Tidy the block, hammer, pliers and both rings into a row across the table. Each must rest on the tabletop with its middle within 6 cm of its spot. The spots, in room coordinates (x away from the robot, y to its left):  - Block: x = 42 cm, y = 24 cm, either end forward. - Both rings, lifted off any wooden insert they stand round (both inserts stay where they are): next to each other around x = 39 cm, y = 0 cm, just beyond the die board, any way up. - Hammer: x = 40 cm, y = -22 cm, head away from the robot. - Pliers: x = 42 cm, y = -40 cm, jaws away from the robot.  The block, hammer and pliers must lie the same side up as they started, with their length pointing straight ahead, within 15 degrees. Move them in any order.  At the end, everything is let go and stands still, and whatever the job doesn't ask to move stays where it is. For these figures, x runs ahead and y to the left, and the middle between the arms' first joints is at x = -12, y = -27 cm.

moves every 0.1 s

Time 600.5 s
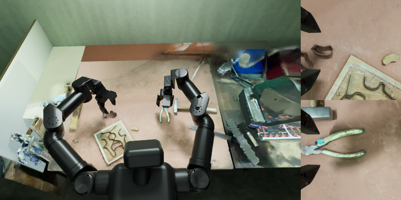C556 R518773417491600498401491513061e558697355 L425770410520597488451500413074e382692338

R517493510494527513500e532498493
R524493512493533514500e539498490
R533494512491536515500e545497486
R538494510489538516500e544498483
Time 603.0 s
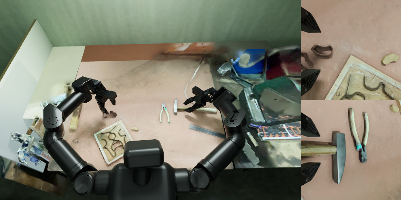C556 R555782418436577505508500600048e596701335 L425770410520597488451500413074e382692338

R495511500500500500489
R496509500
R497505500500500501460
R498502500500500501460
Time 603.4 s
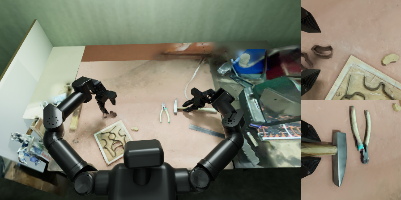C556 R554784418436576505508500600029e595702336 L425770410520597488451500413074e382692338

R500500501500500500469
R500500500500500500475
R500500500500500500475
R500500500500500500475
R500496500
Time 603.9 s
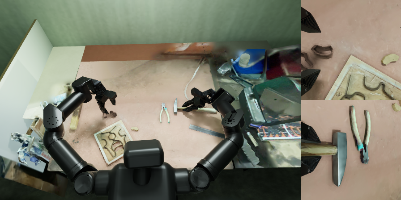C556 R554784418436576505508500600026e595702336 L425770410520597488451500413074e382692338

R500491500
R500486500
R499481502
R498479503
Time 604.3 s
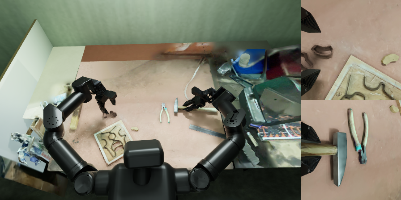C556 R554781417436577505508501600026e596700335 L425770410520597488451500413074e382692338

R499480503
R499480503
R499480502
R498480502
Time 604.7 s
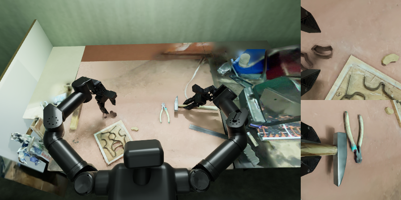C556 R554776417436577505508501600026e597697334 L425770410520597488451500413074e382692338

R499481502
R499486502
R499492502
R499495502
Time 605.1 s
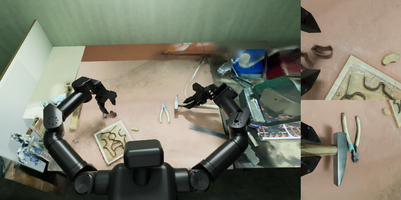C556 R554772417436577505508501600026e598695333 L425770410520597488451500413074e382692338

R499496502
R499496502
R499496502
R499496502
R499497502
R499498501
hold
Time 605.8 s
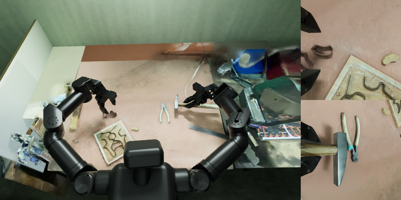C556 R554771418436577505508500600026e598695333 L425770410520597488451500413074e382692338

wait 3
R497499501e500500500
R492497506502501502490e499499501
R483495512503503503490e497499503
R475493516504504505490e495499504
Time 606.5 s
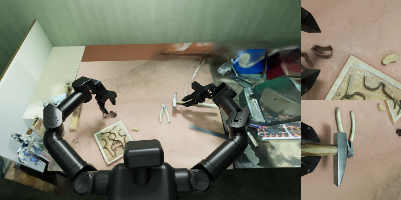C556 R550769422433574510512497599026e597695334 L425770410520597488451500413074e382692338

R466486522506504507490e493498506
R460483526507505508490e491498508
R454480529508507509490e490497509
R449478530507509511490e489497509
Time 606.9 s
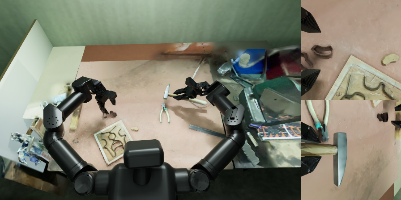C556 R533761434427563525523489597026e593694337 L425770410520597488451500413074e382692338

R447475530506510511490e487497510
R446473530506511512490e485497511
R445472529506512512490e484497512
R447474528504513512490e483496512
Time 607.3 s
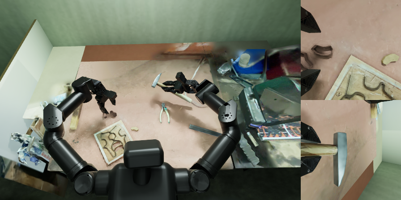C556 R515752446423549541540486591026e589693341 L425770410520597488451500413074e382692338

R449475526502514512490e481497512
R452478523501515511490e480496512
R455482519499516510490e480496511
R458489515496517509490e479496511
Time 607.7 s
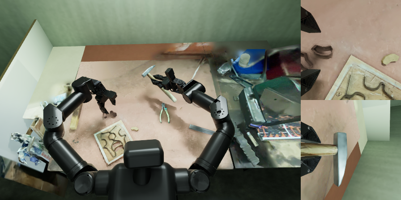C556 R495742458430535562565495576026e580692347 L425770410520597488451500413074e382692338

R461494510494517508490e478497511
R464501504493516506490e478497510
R468507499492516504490e478497509
R472514494491516502490e478497508
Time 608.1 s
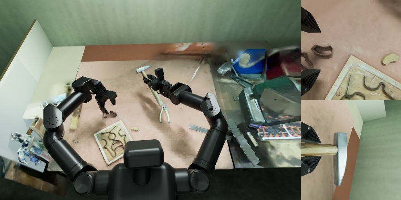C556 R484744461446538575583509555026e572690351 L425770410520597488451500413074e382692338

R475518488490515500490e478497508
R478521482489514498490e478497507
R481523477488513496490e479497506
R484525473488512495490e480498505
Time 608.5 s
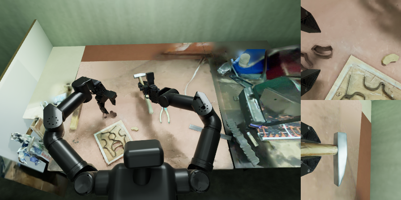C556 R477753455462551577592514536026e564689353 L425770410520597488451500413074e382692338

R487525470489511494490e481498504
R491525468489509493490e482498503
R493523467490508492490e484498503
R496519469491507492490e485499502
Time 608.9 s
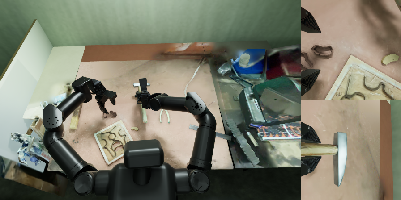C556 R474765441482568571598508517026e556689355 L425770410520597488451500413074e382692338

R496516470492505493490e487499502
R499513474494504493490e490499501
R500510479495503494490e491499501
R500507485497502496490e494499501
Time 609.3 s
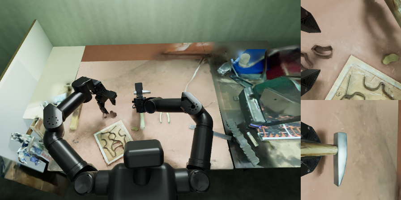C556 R474770431492576565599502511026e553688356 L425770410520597488451500413074e382692338

R500503492e496500500
R500501497e498500500
hold
hold
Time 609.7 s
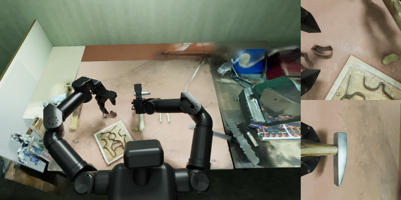C556 R474771429493576564599501510026e552688356 L425770410520597488451500413074e382692338

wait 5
R500506501
R500511500
R500516499
R501518500
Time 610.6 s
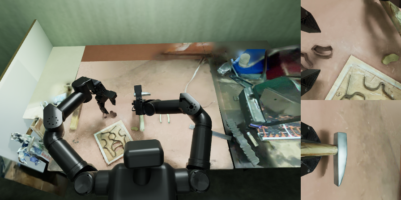C556 R474774429493576565599500510026e551690356 L425770410520597488451500413074e382692338

R501518500
R501517500e501519501
R500517499e501520501
R501518499
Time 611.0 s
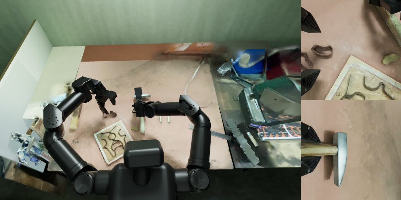C556 R474780429493576565599500511026e551696356 L425770410520597488451500413074e382692338

R501515499
R500512500
R500508500499500500515
R500504500499500500515e501507500
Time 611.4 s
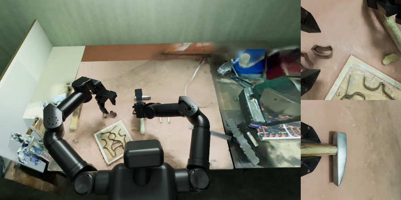C556 R474783430493576565599500510030e551698356 L425770410520597488451500413074e382692338

R500502500499500500513e502506500
R502506497498500500505
R503506497
R502506498
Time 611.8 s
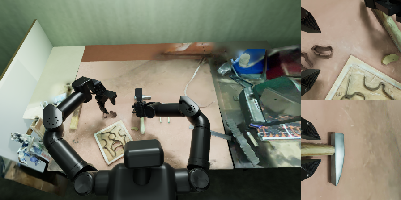C556 R474783430493576565599500510039e551699356 L425770410520597488451500413074e382692338

R501505497
R501499496
R501492495
R500487495
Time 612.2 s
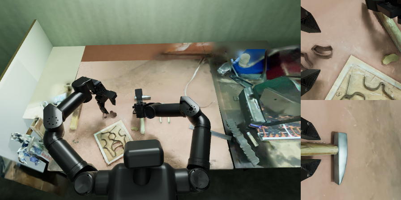C556 R474782428493577564599500510039e552698356 L425770410520597488451500413074e382692338

R500484495
R500484494500500500536
R500483495501500500536e507499499
R499483495501500500527e508500499
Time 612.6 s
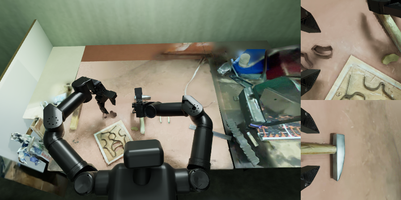C556 R475776426494576564599499510069e554696356 L425770410520597488451500413074e382692338

R499486493500500501510
R499487493
R501485494
R500483495
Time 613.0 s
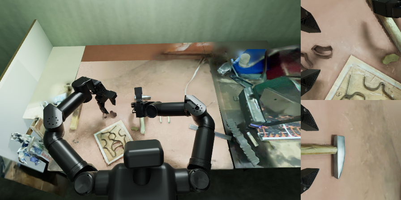C556 R475772424493577564599500510074e557695356 L425770410520597488451500413074e382692338

R500484495
R500489497
R500495499
R500498500
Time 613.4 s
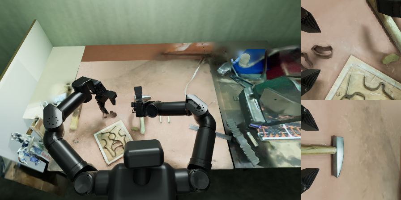C556 R475769423493576564599500510074e558693355 L425770410520597488451500413074e382692338

hold
hold
hold
hold
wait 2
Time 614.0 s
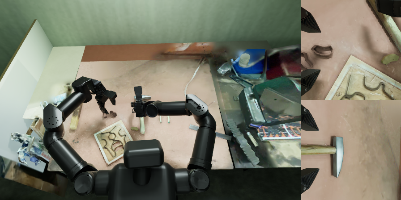C556 R475768423493576564599500510074e558693355 L425770410520597488451500413074e382692338

hold
hold
hold
hold
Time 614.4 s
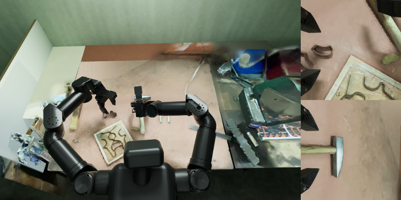C556 R475768423493576564599500510074e558693355 L425770410520597488451500413074e382692338

hold
hold
hold
hold
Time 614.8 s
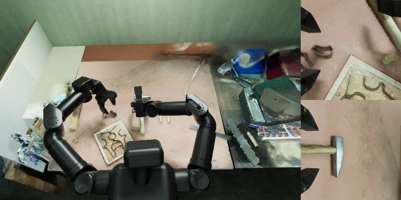C556 R475768423493576564599500510074e558693355 L425770410520597488451500413074e382692338

done
